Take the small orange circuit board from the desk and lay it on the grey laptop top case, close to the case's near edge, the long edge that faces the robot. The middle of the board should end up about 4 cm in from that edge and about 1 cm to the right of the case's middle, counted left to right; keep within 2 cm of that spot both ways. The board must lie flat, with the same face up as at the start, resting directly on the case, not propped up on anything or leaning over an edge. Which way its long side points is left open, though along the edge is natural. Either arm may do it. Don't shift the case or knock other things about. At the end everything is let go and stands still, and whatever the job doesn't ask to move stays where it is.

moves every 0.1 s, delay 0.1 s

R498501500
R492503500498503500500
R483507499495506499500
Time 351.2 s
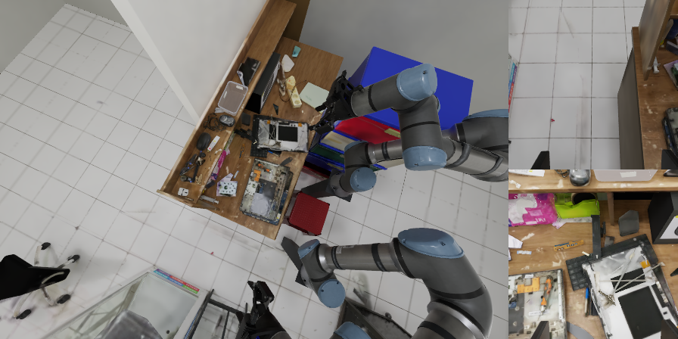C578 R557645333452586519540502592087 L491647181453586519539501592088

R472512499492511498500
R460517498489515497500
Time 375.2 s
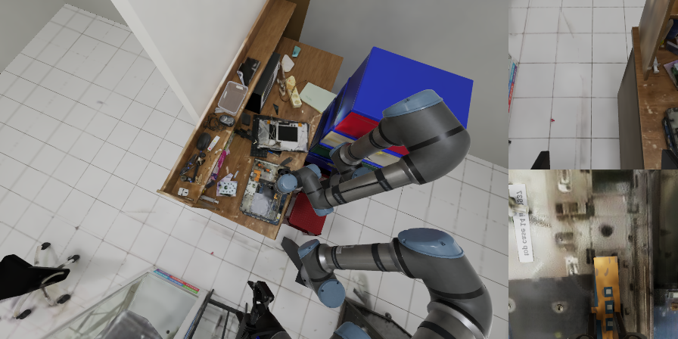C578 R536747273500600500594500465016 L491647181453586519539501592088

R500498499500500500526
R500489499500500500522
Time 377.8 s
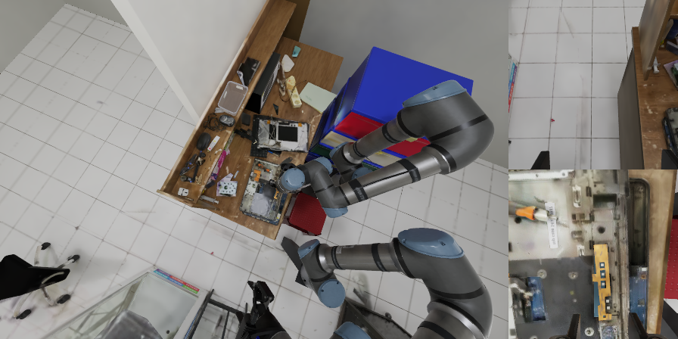C578 R536720273500600500594500466042 L491647181453586519539501592088

hold
hold
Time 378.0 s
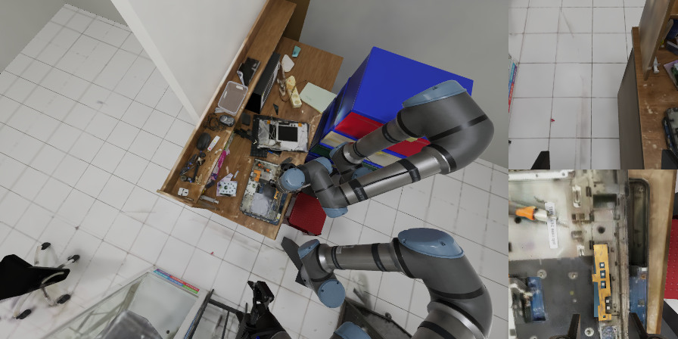C578 R536720273500600500594500465042 L491647181453586519539501592088

done
